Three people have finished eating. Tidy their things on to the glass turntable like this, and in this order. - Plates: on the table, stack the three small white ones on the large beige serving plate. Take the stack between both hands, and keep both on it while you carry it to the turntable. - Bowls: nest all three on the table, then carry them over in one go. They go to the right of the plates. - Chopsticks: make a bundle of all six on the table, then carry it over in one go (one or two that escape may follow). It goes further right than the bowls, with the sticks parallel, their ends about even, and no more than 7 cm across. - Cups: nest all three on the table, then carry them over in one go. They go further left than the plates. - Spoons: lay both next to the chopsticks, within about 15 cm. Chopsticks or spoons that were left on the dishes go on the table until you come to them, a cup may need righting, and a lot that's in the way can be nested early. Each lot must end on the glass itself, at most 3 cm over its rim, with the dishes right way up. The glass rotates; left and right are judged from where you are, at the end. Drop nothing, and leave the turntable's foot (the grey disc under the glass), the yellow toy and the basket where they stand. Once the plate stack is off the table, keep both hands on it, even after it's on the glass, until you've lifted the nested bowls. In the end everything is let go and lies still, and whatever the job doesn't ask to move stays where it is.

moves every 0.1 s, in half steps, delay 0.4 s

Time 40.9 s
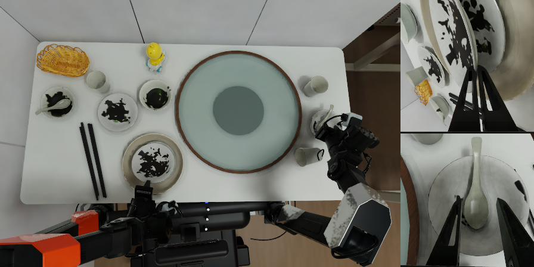C579 R622699298525567570594500467032 L468698248507570571488571430004

L506492502
L504494502
L504496502
L502496500
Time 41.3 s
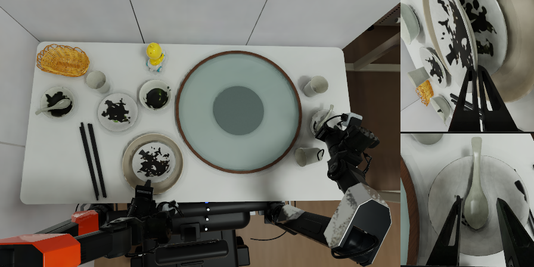C579 R622699298525567570594500467032 L468697248508569572489572432004

hold
hold
hold
hold
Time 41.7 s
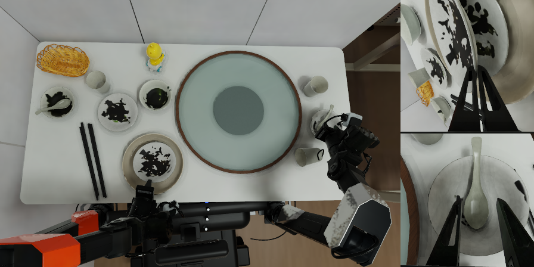C579 R622699298525567570594500467032 L469697248509569572489572432004

L498516502
L496528502
L494528502
L494526500
L496526500
L498526500
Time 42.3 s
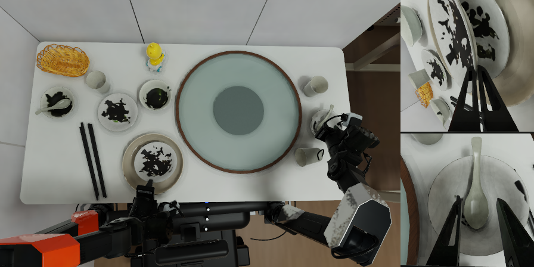C579 R622699298525567570594500467032 L470698248511568572492573432004

L496526498
L494522498
L494524498498502506497
L494528496496502506497
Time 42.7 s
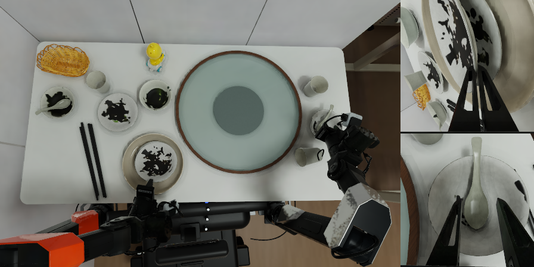C579 R622699298525567570594500467032 L469700249511567573492574433004

L494532494496502506497
L492528494494502508497
L492522494494502508497
L494520494494502506497
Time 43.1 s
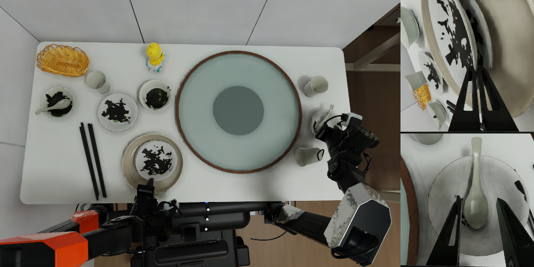C579 R622699298525567570594500467032 L470702249512566574493575435004

L494518494494502506497
L492518492494502508497
L494518492494502508497
L494516494494500506497
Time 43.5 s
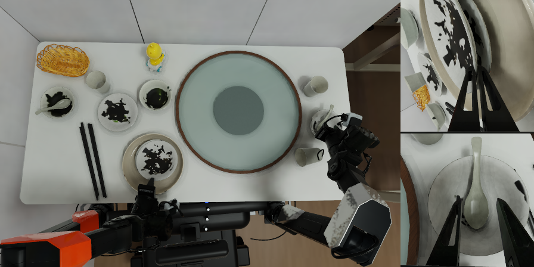C579 R622699298525567570594500467032 L470703250512565575493576435004

L492516494494500506497
L494514494494500506497
L494514494494500506497
L494510496
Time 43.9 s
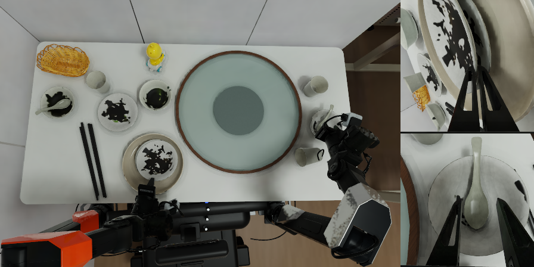C579 R622699298525567570594500467032 L470703250512565575493576435004

L496508498
L496508498
L496506498498500502514
L496506498498500502513
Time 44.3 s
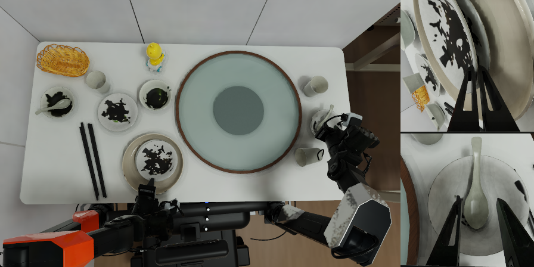C579 R622699298525567570594500467032 L470704249511566574492575434005

L496500502502500500509
L502494504
L502494502
L502496502
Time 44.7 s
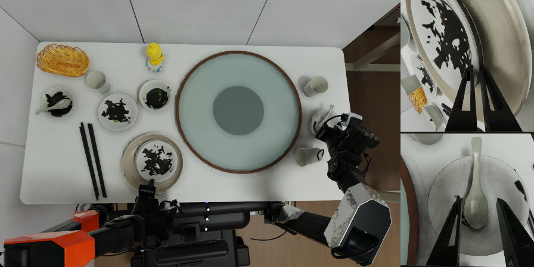C579 R622699298525567570594500467032 L469706248511569572490572432011

L499478482
L496460460
L483450481498504498508
L469452515496504498508
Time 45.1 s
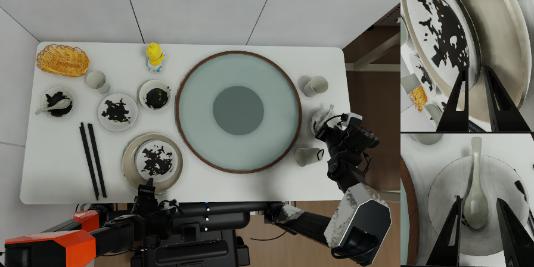C579 R622699298525567570594500467032 L469706248509569572489573432016

L454468542496498496500
L454484554496498494500
L449494560496496496500
L445496560496494496500
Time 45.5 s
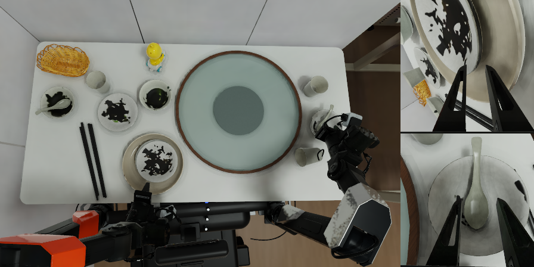C579 R622699298525567570594500467032 L466700245509569572487572432021

L447498560496494496500
L445498560496494496500
L445498560496494498500
L445500560498492498500
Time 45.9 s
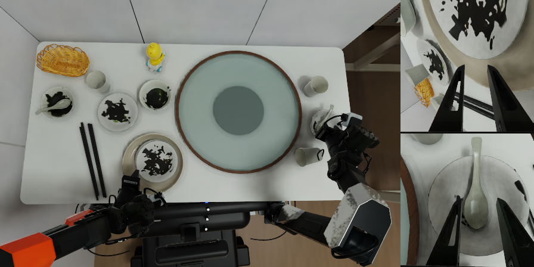C579 R622699298525567570594500467032 L457698256509572569486569429023

L445502560498494498500
L445508558496494500500
L448514554496494502500
L456514548496496502500
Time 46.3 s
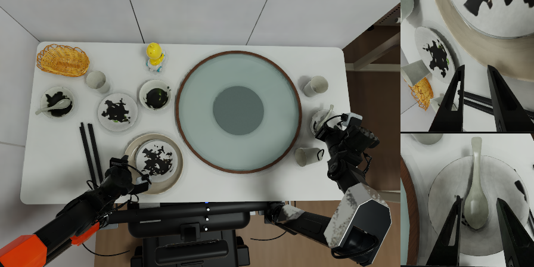C579 R622699298525567570594500467032 L448698267510574566487567427023

L466512539
L479514531496498500500
L487518525
L491518522
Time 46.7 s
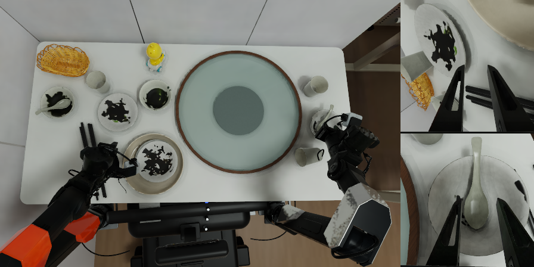C579 R622699298525567570594500467032 L438699277509576565488565425023

L493518516
L493516512
L494516508496500500500
L494514510
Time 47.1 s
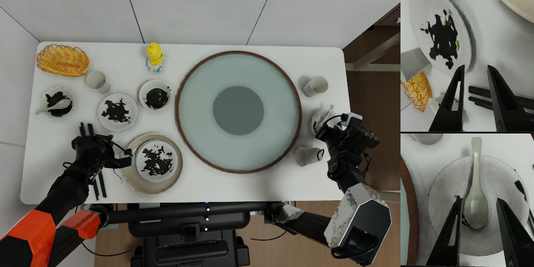C579 R622699298525567570594500467032 L434702283509577564489564424023

L496512510
L496510510
L498508506
L500506500
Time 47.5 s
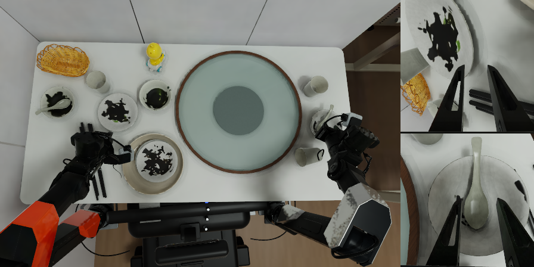C579 R622699298525567570594500467032 L433704285509577563489564424023

hold
hold
hold
hold
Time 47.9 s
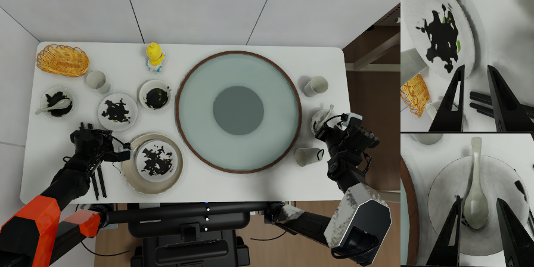C579 R622699298525567570594500467032 L432705287508577563489563423023

L500510508
L497516516
L495522514
L496518510
L498516508
L500514508
